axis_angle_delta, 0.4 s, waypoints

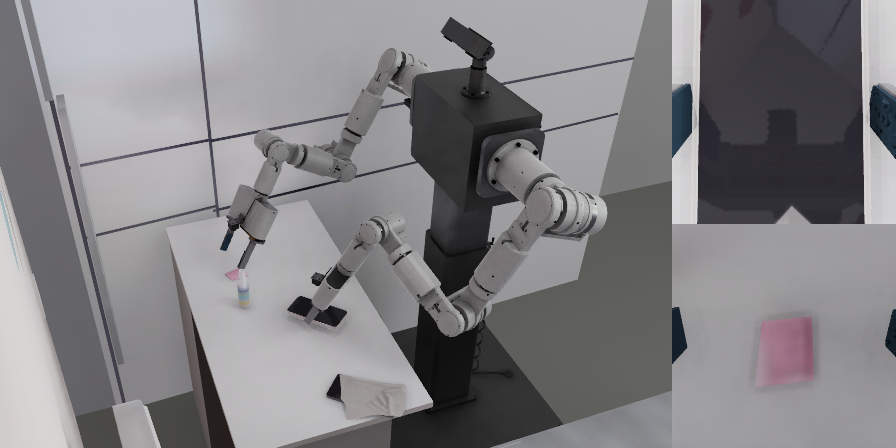R 586 -197 71, 49 13 -86, 26 -97 0, 93. L 428 54 33, 31 -32 -89, -73 -68 -1, 78. Camera 872 1410 1275, -28 -78 -56, -94 34 0

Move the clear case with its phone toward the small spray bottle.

right position: 0.0 0.0 0.0; rotation: -0.51 -0.32 0.80 0.1; gripper: 9.4
left position: -0.3 -2.2 0.1; rotation: -0.05 0.03 -1.00 9.8; gripper: 3.8
